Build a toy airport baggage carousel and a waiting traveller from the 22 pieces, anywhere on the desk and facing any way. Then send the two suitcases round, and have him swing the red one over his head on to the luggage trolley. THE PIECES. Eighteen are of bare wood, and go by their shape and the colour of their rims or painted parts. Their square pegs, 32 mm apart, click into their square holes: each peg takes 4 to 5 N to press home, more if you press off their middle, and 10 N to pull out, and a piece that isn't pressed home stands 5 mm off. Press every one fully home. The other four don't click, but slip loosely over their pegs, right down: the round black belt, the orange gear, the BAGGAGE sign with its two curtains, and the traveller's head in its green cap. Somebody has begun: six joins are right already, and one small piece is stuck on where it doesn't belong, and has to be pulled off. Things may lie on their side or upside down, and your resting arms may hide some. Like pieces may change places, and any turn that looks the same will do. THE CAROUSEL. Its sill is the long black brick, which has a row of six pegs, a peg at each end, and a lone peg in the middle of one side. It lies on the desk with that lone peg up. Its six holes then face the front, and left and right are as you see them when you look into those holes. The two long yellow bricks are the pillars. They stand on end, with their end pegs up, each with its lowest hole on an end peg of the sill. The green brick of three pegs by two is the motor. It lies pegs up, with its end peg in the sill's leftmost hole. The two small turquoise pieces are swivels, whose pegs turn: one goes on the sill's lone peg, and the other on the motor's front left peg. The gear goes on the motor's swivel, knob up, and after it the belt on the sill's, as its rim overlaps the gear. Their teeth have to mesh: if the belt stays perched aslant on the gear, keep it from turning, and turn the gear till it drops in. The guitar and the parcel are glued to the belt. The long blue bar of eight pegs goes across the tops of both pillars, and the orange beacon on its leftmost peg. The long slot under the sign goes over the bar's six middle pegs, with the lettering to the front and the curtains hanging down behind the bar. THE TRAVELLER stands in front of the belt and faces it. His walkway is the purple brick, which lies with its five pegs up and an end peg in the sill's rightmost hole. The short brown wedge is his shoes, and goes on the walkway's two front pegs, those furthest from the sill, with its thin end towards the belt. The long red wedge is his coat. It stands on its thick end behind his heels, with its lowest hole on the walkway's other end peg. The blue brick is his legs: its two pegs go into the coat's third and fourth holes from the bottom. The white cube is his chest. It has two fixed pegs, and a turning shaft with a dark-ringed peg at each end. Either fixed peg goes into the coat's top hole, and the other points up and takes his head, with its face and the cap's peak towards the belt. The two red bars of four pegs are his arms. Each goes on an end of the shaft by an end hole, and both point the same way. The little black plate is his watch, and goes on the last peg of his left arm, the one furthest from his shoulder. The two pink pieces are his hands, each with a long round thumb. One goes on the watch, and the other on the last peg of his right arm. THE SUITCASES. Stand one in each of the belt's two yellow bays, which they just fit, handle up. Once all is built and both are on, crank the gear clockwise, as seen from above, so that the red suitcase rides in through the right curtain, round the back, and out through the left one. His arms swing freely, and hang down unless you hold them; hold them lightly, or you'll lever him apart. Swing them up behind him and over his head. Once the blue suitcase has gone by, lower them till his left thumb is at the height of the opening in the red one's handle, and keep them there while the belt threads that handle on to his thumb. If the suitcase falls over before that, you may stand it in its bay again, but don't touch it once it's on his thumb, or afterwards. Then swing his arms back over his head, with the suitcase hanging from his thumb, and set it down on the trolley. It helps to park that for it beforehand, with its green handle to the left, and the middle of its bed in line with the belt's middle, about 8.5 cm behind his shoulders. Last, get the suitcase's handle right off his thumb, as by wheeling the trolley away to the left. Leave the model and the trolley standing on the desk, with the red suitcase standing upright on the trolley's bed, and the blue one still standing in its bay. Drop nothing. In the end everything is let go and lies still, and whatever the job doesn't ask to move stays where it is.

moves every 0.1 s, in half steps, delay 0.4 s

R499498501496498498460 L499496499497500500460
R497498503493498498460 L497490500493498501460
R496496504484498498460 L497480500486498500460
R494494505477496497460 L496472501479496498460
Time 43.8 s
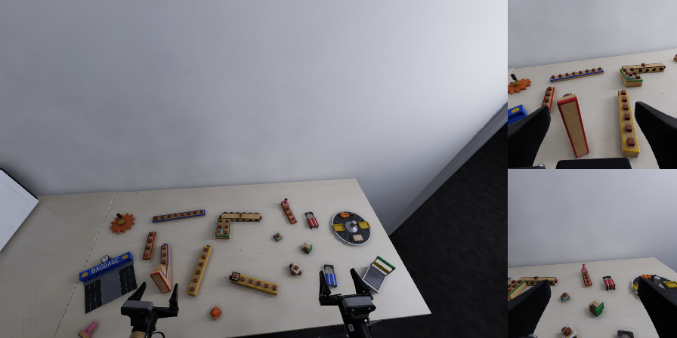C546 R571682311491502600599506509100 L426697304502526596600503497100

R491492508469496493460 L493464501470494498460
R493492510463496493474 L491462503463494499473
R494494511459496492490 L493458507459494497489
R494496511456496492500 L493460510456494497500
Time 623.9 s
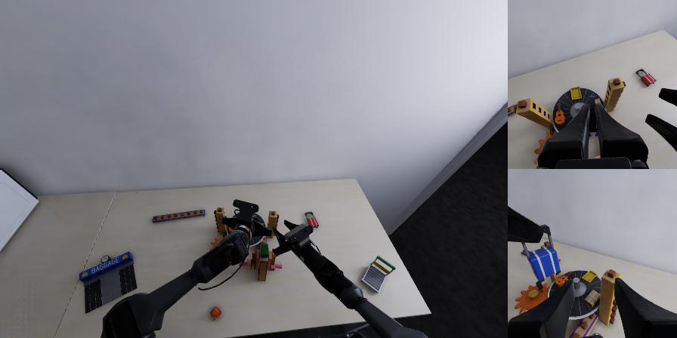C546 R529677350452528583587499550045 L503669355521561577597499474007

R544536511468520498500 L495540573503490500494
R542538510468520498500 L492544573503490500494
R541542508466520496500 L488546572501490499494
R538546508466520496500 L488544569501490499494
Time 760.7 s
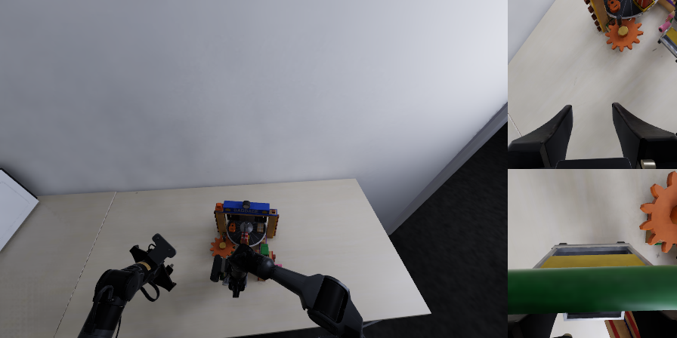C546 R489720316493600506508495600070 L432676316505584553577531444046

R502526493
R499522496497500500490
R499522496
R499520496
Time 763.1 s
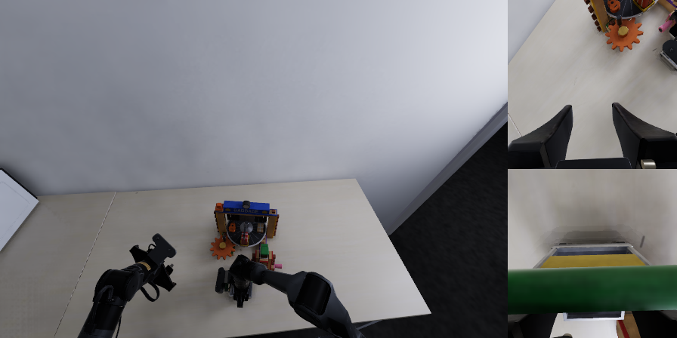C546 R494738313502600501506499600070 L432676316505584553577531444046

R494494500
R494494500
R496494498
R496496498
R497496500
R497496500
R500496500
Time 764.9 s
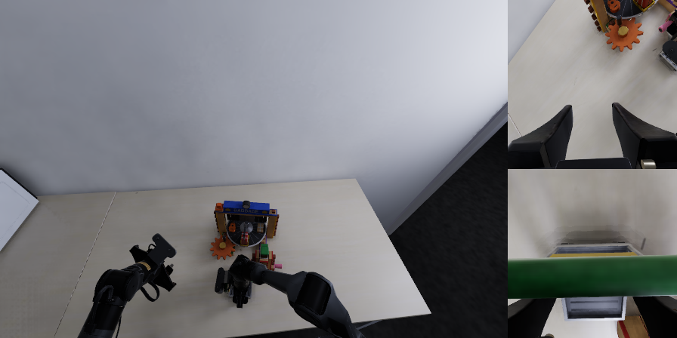C546 R493737312501600500506500600086 L432676316505584553577531444046

R503466503 L524510516497510494490
R504442504 L544518532496516490494
R507424504501502499500 L562526546495522483500
R508414503503502503460 L573532555496524479500
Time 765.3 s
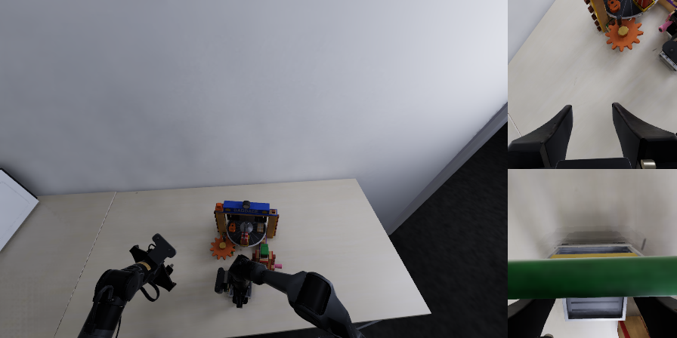C546 R493737312500600500506500600086 L432676316505584553577531444042

R510412502504502507460 L578534556498524477500
R511414503505502509464 L578534556498522477500
R514414500507502510483 L575536556498520477500
R517414500507502510494 L572540556498516477500
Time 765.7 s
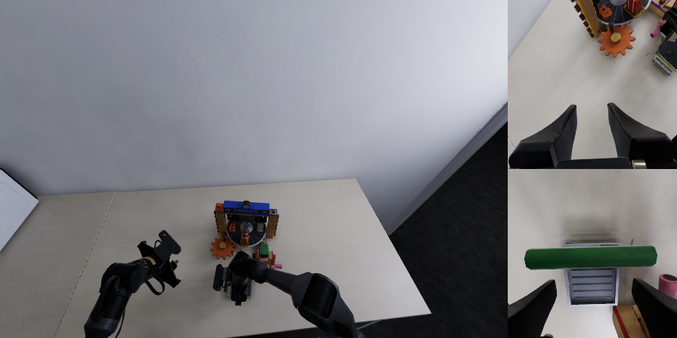C546 R491727313498600502506499600072 L439680321515585550573525436036

R518414499508502512500 L570542557499514476500
R517442500504502507500 L551528540499510482500
R530450502501502507500 L547534541500508483500
R544450503498502507500 L548542545498506483500
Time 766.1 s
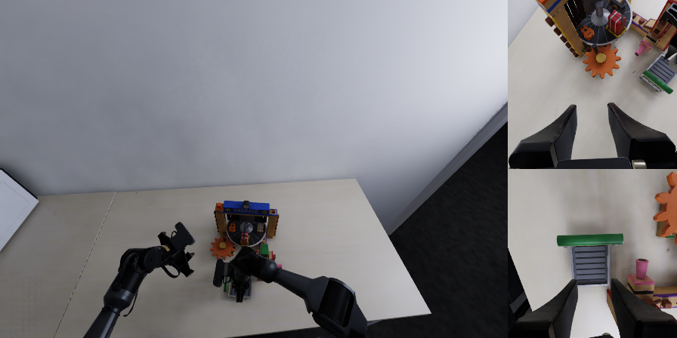C546 R492713313490599506506495600036 L450686330530584545568515428036

R558444503497502508500 L554550554499504482500
R547462500497500506500 L541538538499502484500
R559488499490500504500 L534538536499500487500
R575508501481502504500 L531546539499498487500
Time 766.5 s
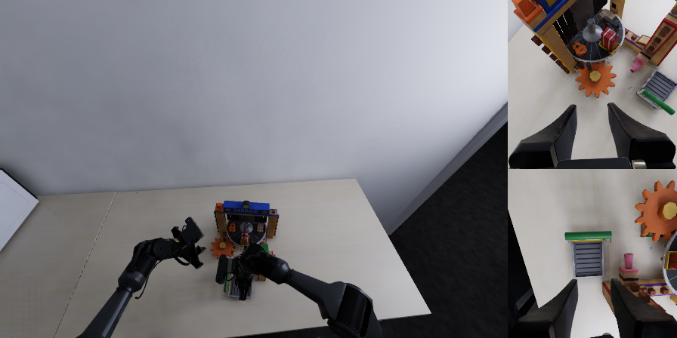C546 R494702313483598509507493599036 L457692338540581543565508425036

R586514504477502505500 L533554543498496489500
R586520501474502508500 L530552540499496490500
R586528495473502512500 L527548532499496493500
R578530492474504511500 L523540528500496494500
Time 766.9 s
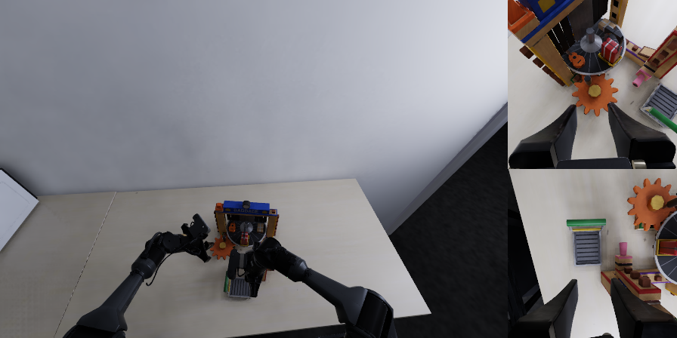C546 R503698313478598504508497600036 L463699344546578542565503424036

R575534487473506518500 L522534520
R575536484472508523500 L521532516
R554526485478506518500 L517522509
R546520487482508522500 L513514505
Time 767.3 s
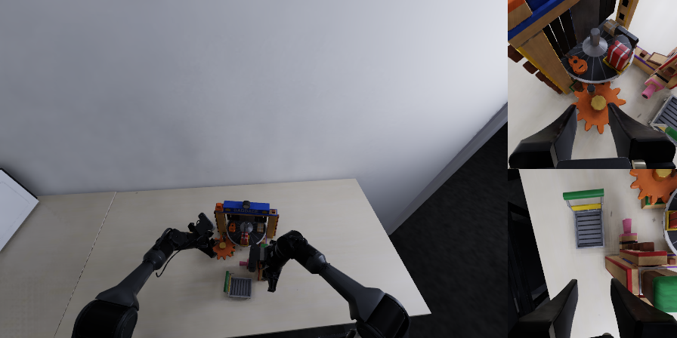C546 R517702315471596493511511599036 L466707350548577543567500426036

R546520487482512528500 L510508502
R550522492483516535500 L508506500
R545520496488520536500 L507504499
R539516507493522537500 L507504499
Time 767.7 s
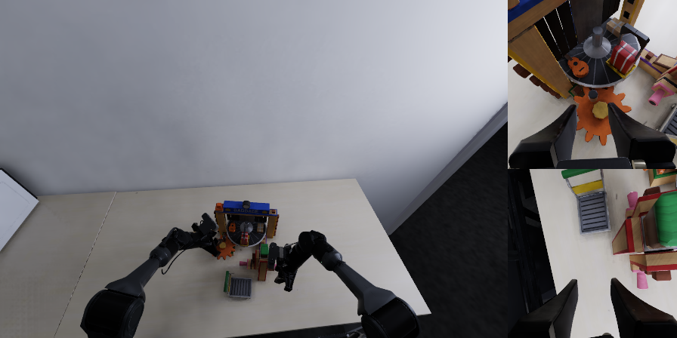C546 R526706313460590484514523596036 L468710352548576544567500426036

R536514515496524537500 L506504500
R533516538499524534500 L504504499
R534524556498524530500 L504504499
R524520546498516521500 L504504499
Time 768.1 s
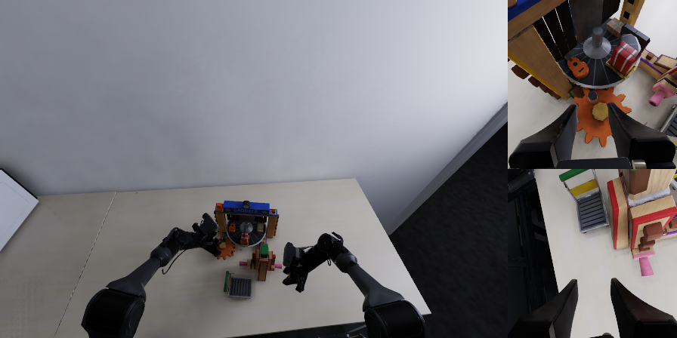C546 R534710314442580485520533592036 L468710352548576544567500426036

R516524546495510513500 L504504499
R510526548496504507500 L504504499
R508528550494502505500 L504504499
R507522537494502503500 L504504499
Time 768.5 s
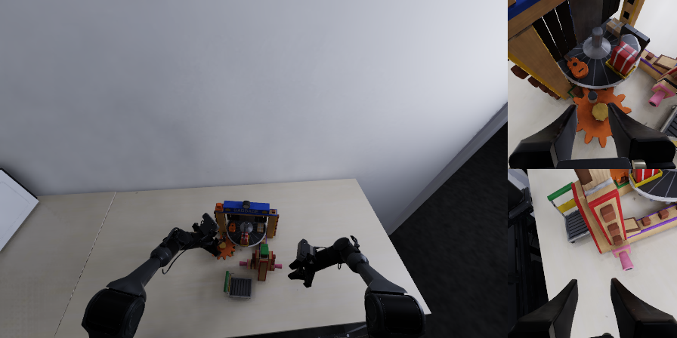C546 R540713321428569494528536589036 L468710352548576544567500426036

R501522527 L504504499
R495522518
R492522515
R490520512
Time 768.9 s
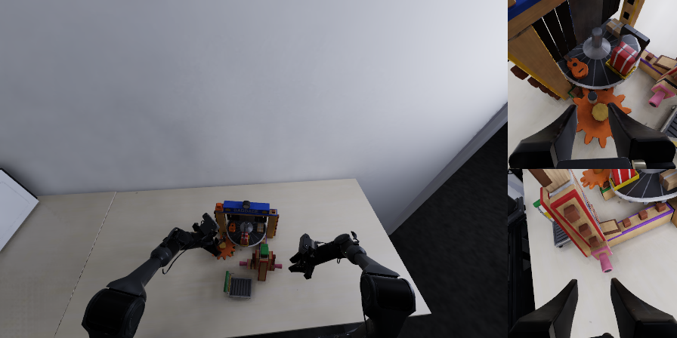C546 R541717329426567495528538588036 L469710352548576544567500426036

R491516508496498504500
R489514502
R487514498
R485514495
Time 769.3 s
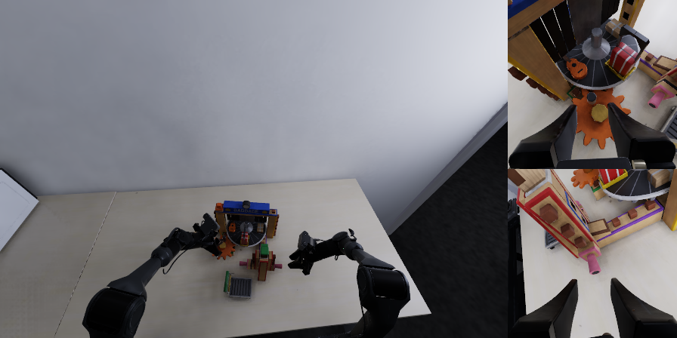C546 R541720332426568495530539587036 L469711352548576544567500426036

R485514495
R487512493
R492508491
R496506490
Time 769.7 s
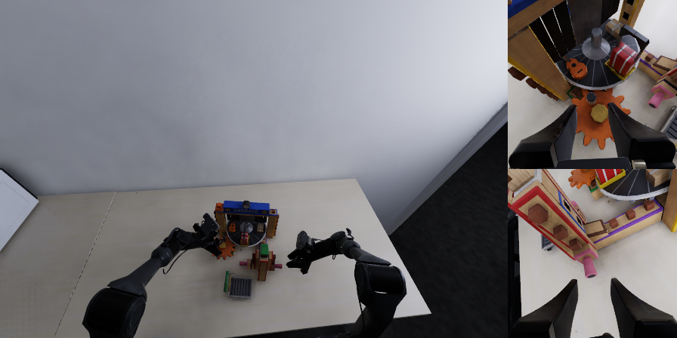C546 R539722333426567495529539587036 L469711352548576544567500426036

R498506489496498501500
R498506489496498501500
R498506489496498501500
R496506490496498501500
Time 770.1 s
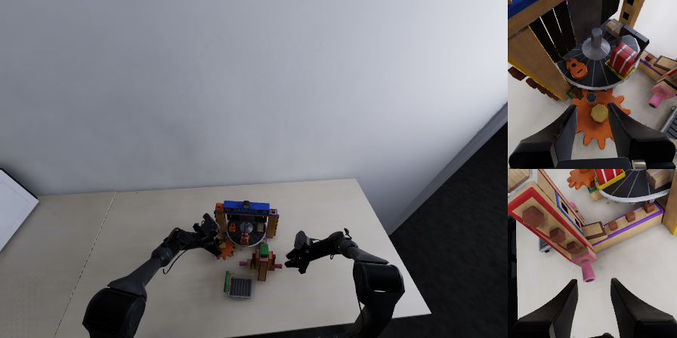C546 R538723333426567496529538588036 L469711352548576544567500426036

R496504490494498503500
R497504491
R497504491
R497504491
R496502493
R496502493
R497502491
R497502491
R497502491
R496502493
R496502493
R496502493
R496502493
R496500493
R496500493
R496500493
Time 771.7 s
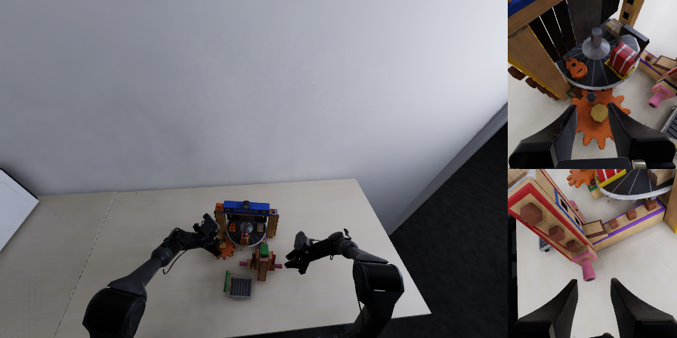C546 R538723333426567495529539587036 L469711352548576543567499426036

R496500493
R496500493
R485512490 L507512507
R473520489 L515522513
R473522492 L518524516
R479522498 L516520517
R484522501 L514512517
R486520502500500497500 L512506519
R489518502 L512502519
R493514504 L509498516
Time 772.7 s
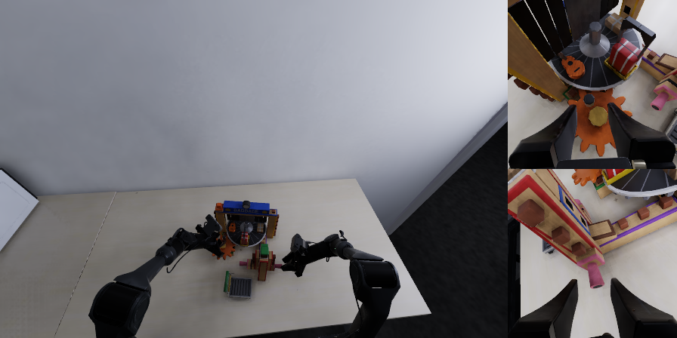C546 R534726331425565492527542587036 L471716353548577542567498426036

R493512504 L509500516
R491512505 L509500516
R493512504 L508500514
R496510504 L507496513
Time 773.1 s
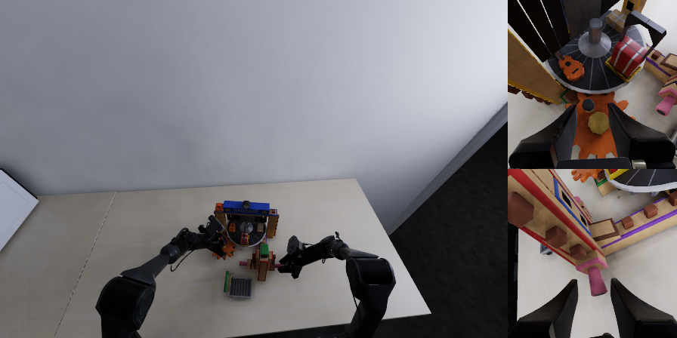C546 R531728330425565491527543586036 L473718355548577542567499426036

R500508503 L505492511
R503506503 L504490510
R503506503 L504490510
R503506503501502499487 L503490509501500499488
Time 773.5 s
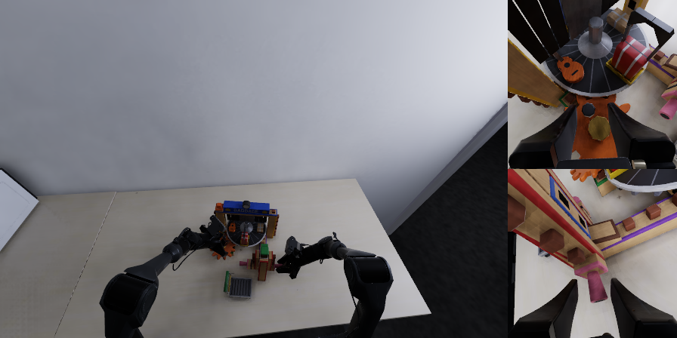C546 R530729330425565491527542587036 L474720355548577542567499426036

R503504503501502499487 L503490509501500499488
R503504503501500499494 L503490509501500499494
R504504504 L501492507
R504504504 L503492506
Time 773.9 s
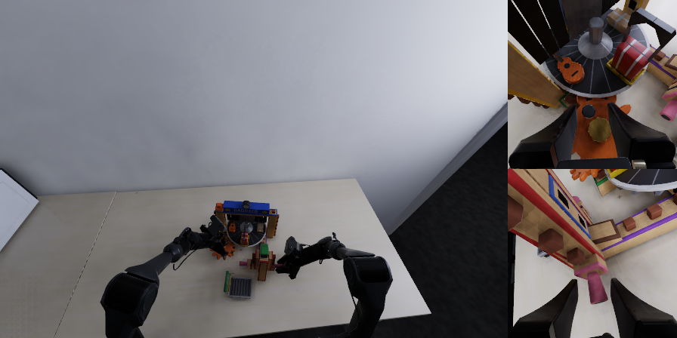C546 R529730330425565491527542587030 L474720356548577542567499426031

R504504504 L503492506
R501502504 L501492507503502500486
R501502504 L503492506503502500486
R503502506 L503492506503502500493
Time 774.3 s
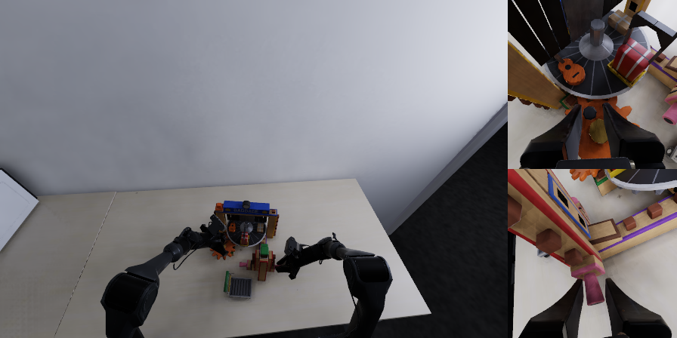C546 R529730330425565491527543586024 L474720356548577543568499426025

R503502506 L503492503
R503502506 L503492503
R503502506 L503494503
R503502506 L503494503501502499506
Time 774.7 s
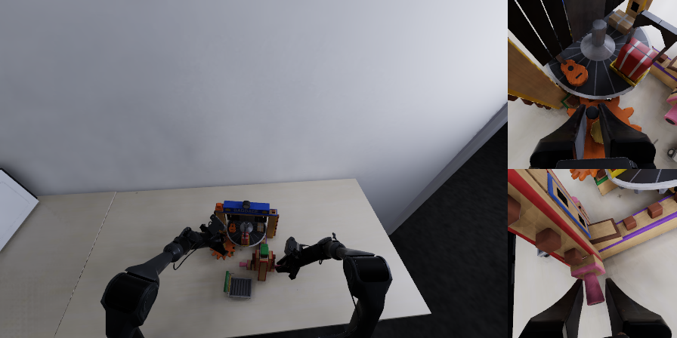C546 R529730330425565491527543586024 L474720357548577543568499427015

R504502504 L503492503
R503502506 L503494503
R501500504 L503494503
L503492503
L503492503
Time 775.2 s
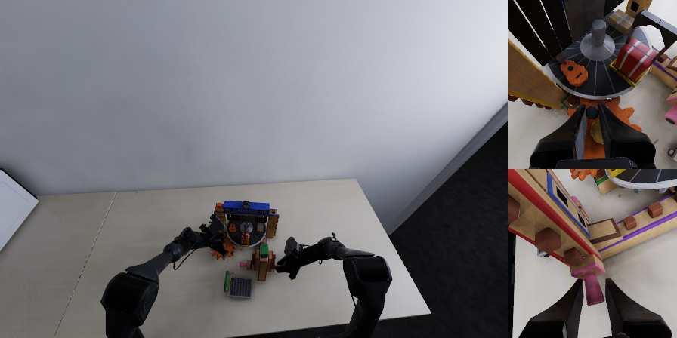C546 R529730330425565491527543586024 L474720357548577543568500426015

L503492503
R503500503 L503494503
L503494503
L503494503
L503494503
L503494503
L503492503
L503494503
L503494503
L503494503
L503494503
L503494503
L503494503
L503494503
L500494503
L500494503
L500494503
L500494503
L500494503
R500498500501502499500 L503496500
R500496497501504499500 L504496496
R500496486 L509496495
R498496474497504500500 L510496493
R497494465493508501500 L514496489
R494492459490510501500 L517496484
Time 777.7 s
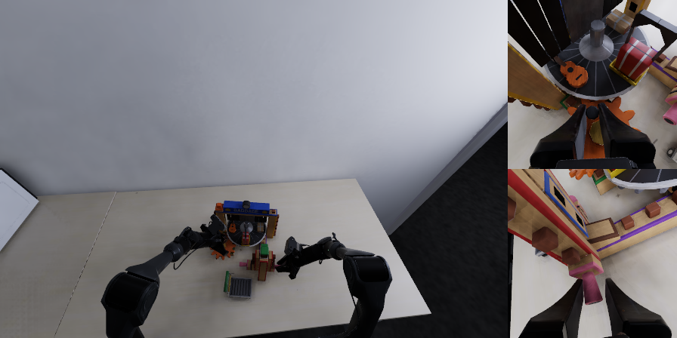C546 R530730331426566493528541587024 L474720356548577543567499426015

R494486456486514502500 L516496479
R493484455483516502500 L515498478
R494480459480522505500 L511498476
R496478460479526509500 L508496476
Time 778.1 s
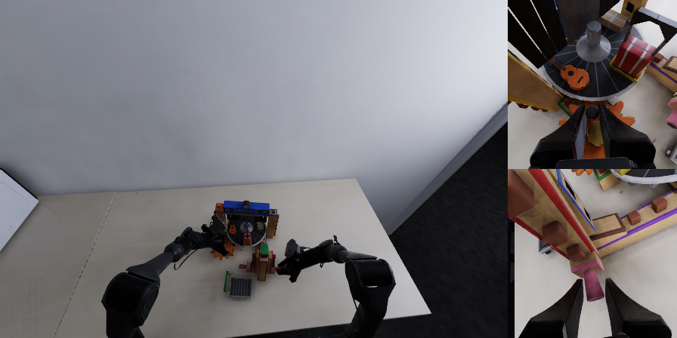C546 R530730326426567493530542586024 L476720355549577542566499425015

R495476466477530513500 L504498472
R495474469474532516500 L501498472
R495474474473534520505 L495498474
R494474476472536523505 L489498477
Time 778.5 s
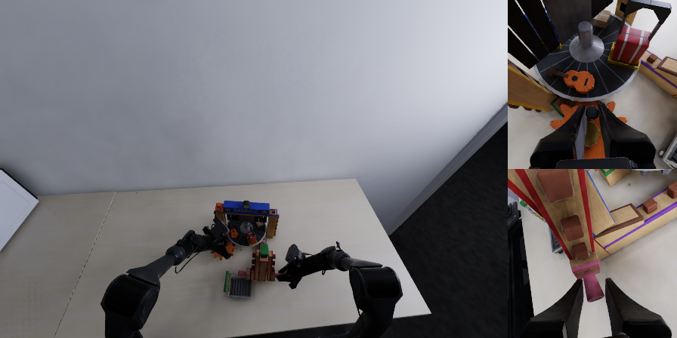C546 R529727319425566494536549579024 L477720353548576543567499426015

R494472479471536525500 L487498477
R492470480472536526500 L485498478
R493468481470534523500 L481498480
R493468481470532520500 L481498482
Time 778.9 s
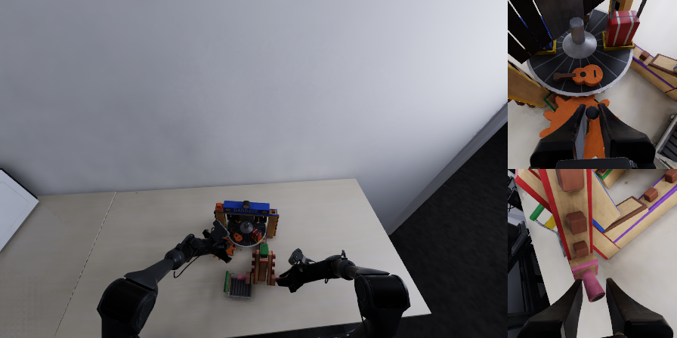C546 R529724315420560500545560566028 L477719349549576542567498426015

R493466481467530520500 L478498485
R495464483467528520500 L475498488
R495462483464528517500 L473498489
R493462481463526516500 L472500494
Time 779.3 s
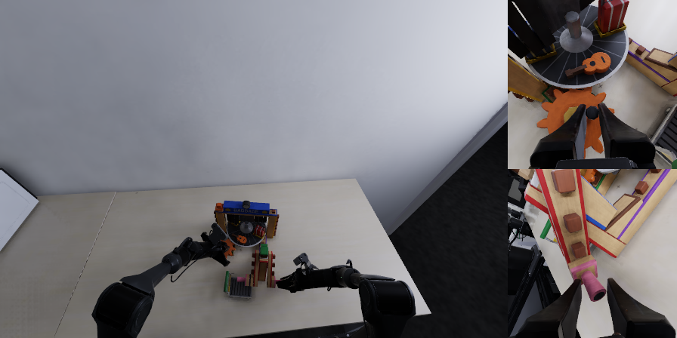C546 R529721312416553507550572548028 L476719346549576543567499426015

R493460484463528516500 L473500498
R495460486464528517500 L476500501
R495458486465530519500 L479500501
R495458489467530520500 L480500502
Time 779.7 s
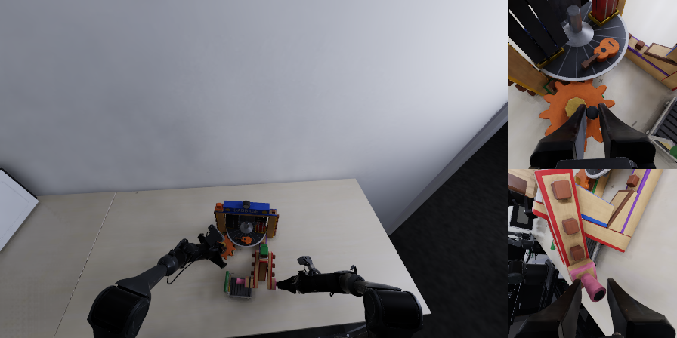C546 R529717310414550511551581528028 L473719345549576542566499425015

R495468491475522518500 L483500502
R495470494480522516500 L483500502
R496470496483522516500 L486500502
R497472497483522516500 L486500502
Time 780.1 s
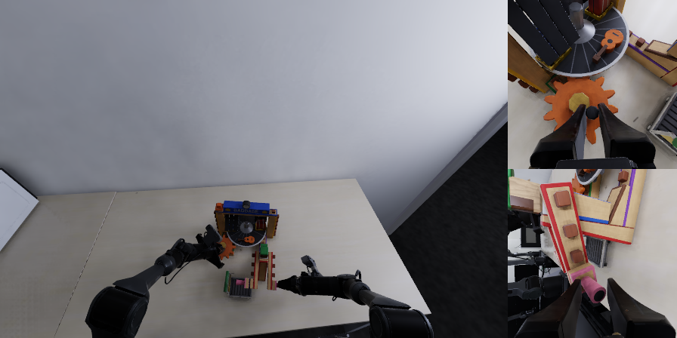C546 R529712308414548516549587506028 L471719345550576542566498425015

R496474498483522516500 L486500502
R494472497483520516500 L486500502
R496476498485516514500 L487500501
R496478498487514512500 L487500501
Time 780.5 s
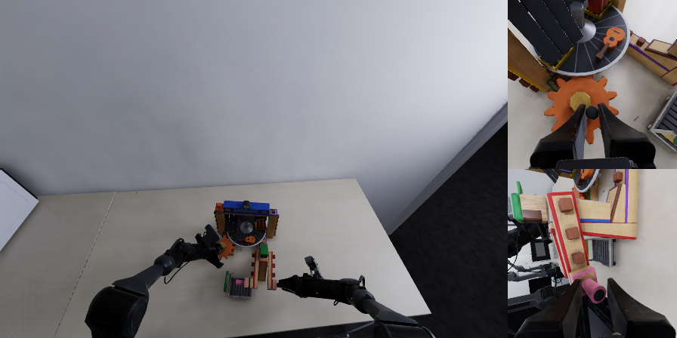C546 R528709308414545522545589493028 L471719345550576541566498425015

R496480498488512511500 L489500502
R496486498490508510500 L490500501
R497490500494506508500 L492500500
R497492500496504507500 L490500501
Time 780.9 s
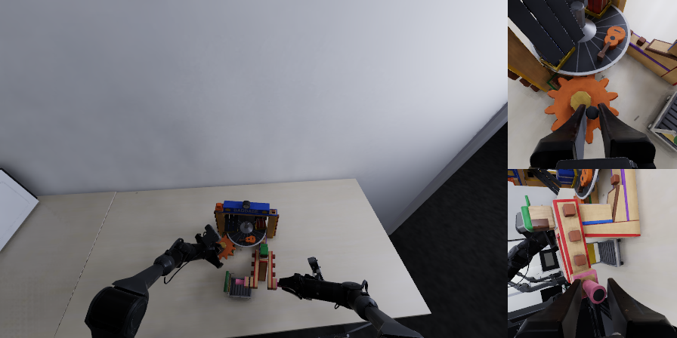C546 R528706308414543526540590483028 L471719345550576542566498425015

R496492498497504506500 L490500501
R496492498497502506500 L492498500
R496494498497502506500 L493500501
R497494500497502506500 L493500501
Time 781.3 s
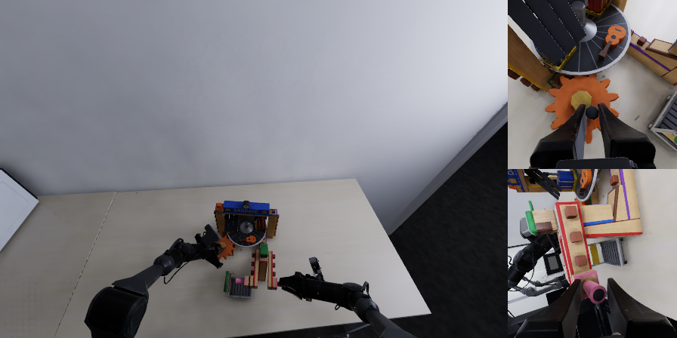C546 R528705308414543527538590479028 L470719345550576542566498425015

R497494500497502506500 L492500500
R497494500497502506500 L492500500
R496494498497502506500 L493500501
R496494498497502506500 L493500501
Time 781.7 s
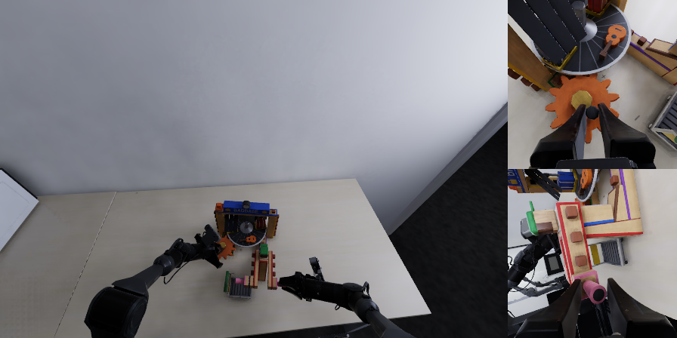C546 R528704308414542528537590478028 L470719345550576542566498425015

R496494498497502506500 L493500501
R497494500 L492500500
R497494500 L492500500
R496494498 L493500501
R496494498 L493500501
R496494498 L493500501
R497494500 L492500500
R497496500 L493500501
R497496500 L493500501
R496494498 L494500500
R496496498 L494500500
R496496498 L494500500
R497496500 L494500500
R499496499 L494500500
R497496497 L494500500
R496496498
R496496498
R497496497
R497496497
R496496498
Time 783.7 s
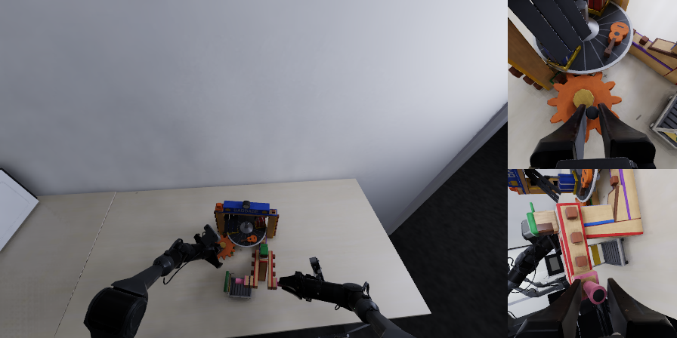C546 R528704308414542528537590478028 L470719345549576543567499426015

R496490498496504507500 L497500500
R499486499493506507500 L496500501
R497480500487510510500 L493500504
R497474500481514512500 L491500505
R497468503474516513496 L490500510
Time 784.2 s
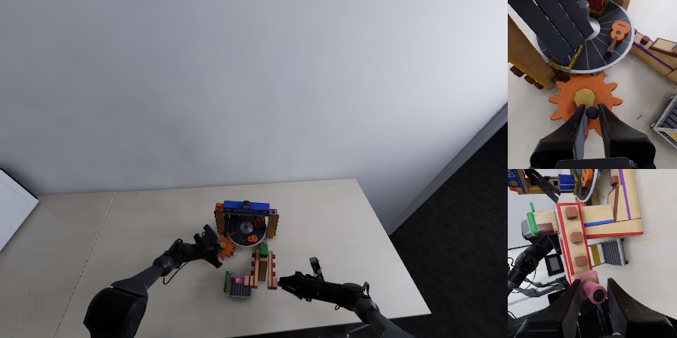C546 R528704308414542528537590478028 L469719345549576543567499426015

R498462507468518516500 L487500512
R498460510466518516500 L490500515
R497460511463516516500 L491500520
R498460513461516517500 L492500524
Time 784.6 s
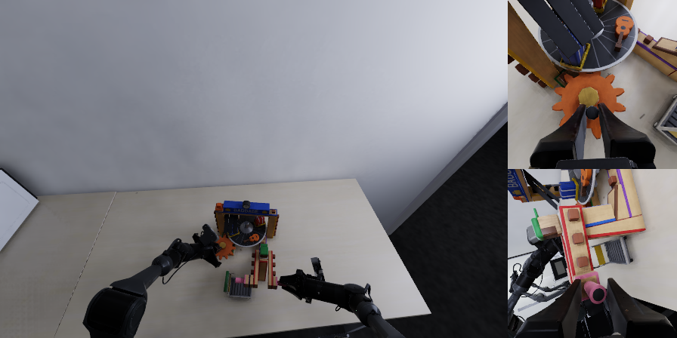C546 R528701308414540531530589467027 L468719346548576544568500427015

R498460516461516517500 L492500527
R500460517461514517495 L496500528
R498460518461514517495 L501500527
R498462521460514516500 L506498527
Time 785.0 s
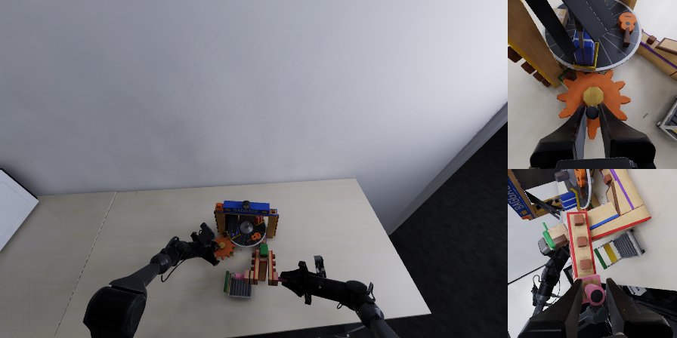C546 R528696311414540532519583447025 L466719348549576543567499426015

R498466524460516516500 L511498526
R499470528461514514500 L513500523
R499472531461514514500 L516500523
R500476535466512513500 L519500520
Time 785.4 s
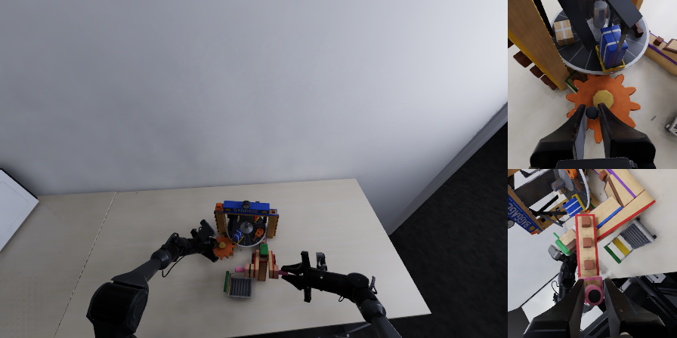C546 R529690314414539532507571430021 L465719352548576544567500426015

R499478537468510513500 L521498522
R499482540467510512500 L525498518
R500486541466512513500 L528500515
R502490540461514514500 L529500511
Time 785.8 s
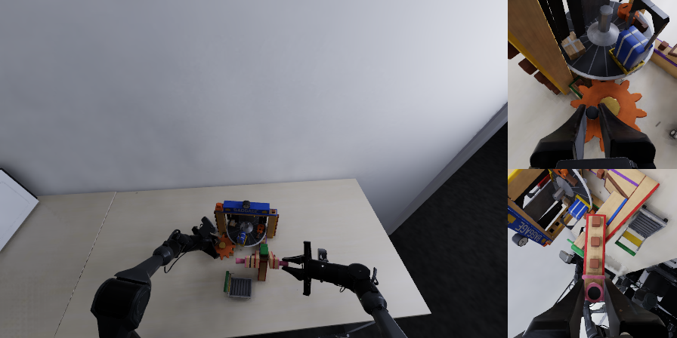C546 R529685320414539533495557418021 L466719354548576543568499427015

R500494538460514516500 L532500508
R500498538460516516500 L532500502
R500500535460514516500 L533498500
R499502525470510512500 L527500499
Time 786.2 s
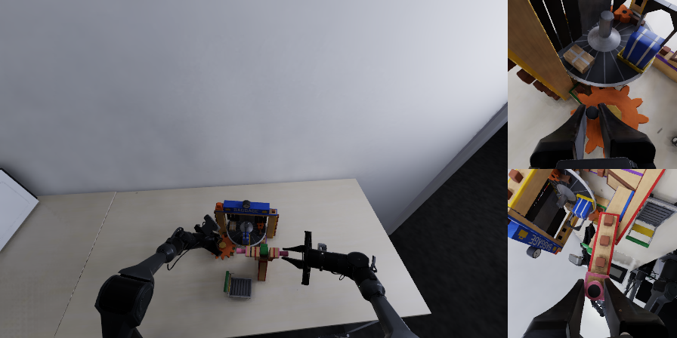C546 R529682327414539533485542410021 L469719356548576544568499427015

R499502523474510511500 L528500495
R499504520476508509500 L531498492
R500502514480508508500 L529498492
R500502511484506507500 L530500488
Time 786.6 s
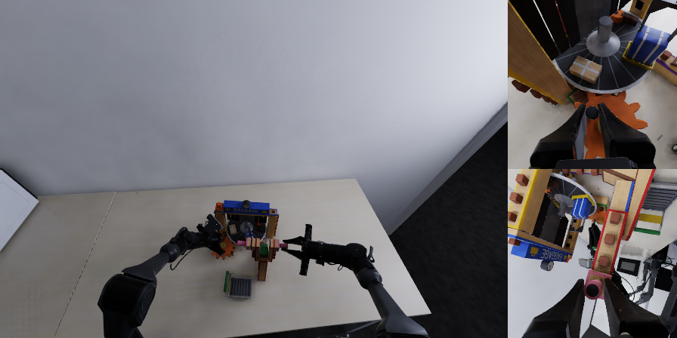C546 R530681333414539533475522406021 L471719357547576545569500427015

R500502511486506505500 L530500485
R500502511489504505500 L529500484
R500502508490504504500 L526500481
R500502506494502503500 L526500478
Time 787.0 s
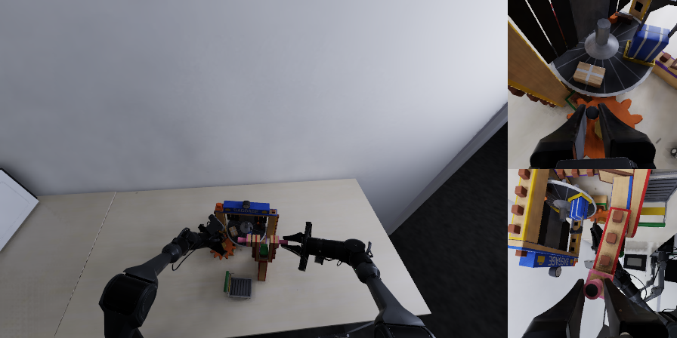C546 R530681335414539532471513405021 L472719357547576545569501428015

R498502504 L525500477
R498502504 L526500475494504497500
L525500477494504497500
R498502504 L525502480494506497500
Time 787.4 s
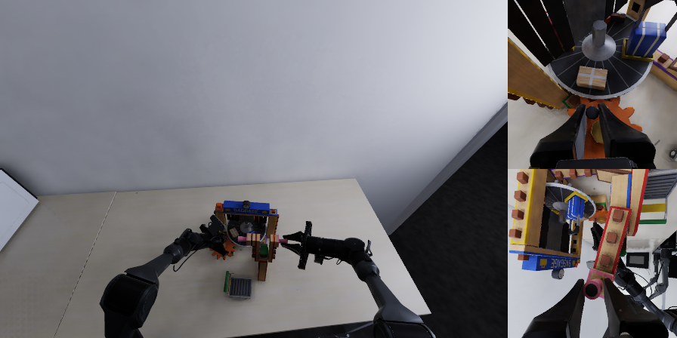C546 R530681336414539532469510405021 L474719356546576546569502427015

L523502478494508497500
L522502479494508497500
L522502479496508498500
L522502479496508498500
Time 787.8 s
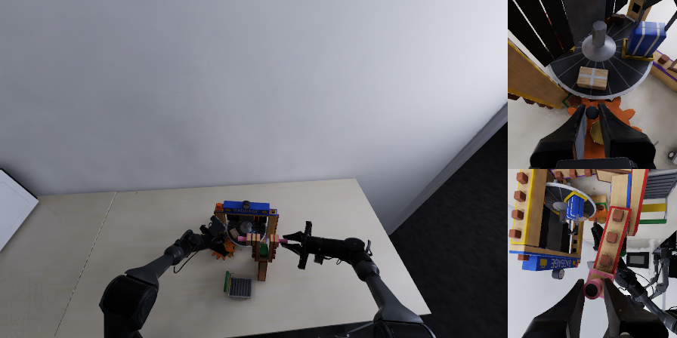C546 R530682336414539532469509405021 L474719356545576547570502429015

L522502479494508497500
L520502481494508497500
R501502501496500501508 L513508490494508497500
R503502503491502503508 L503512503494508497500
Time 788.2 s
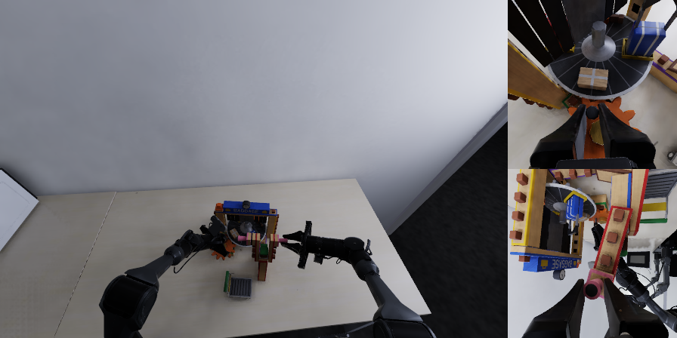C546 R530682337414539532468508405021 L474719356545576547570502429015

R504502510489504505505 L507512499494508497500
R504500513487506507500 L514510495494506497500
R502500517483508508500 L517506492
R502500520479510509500 L519506491
R504502521476510509500 L520506486
R504504521476512509500 L523508481
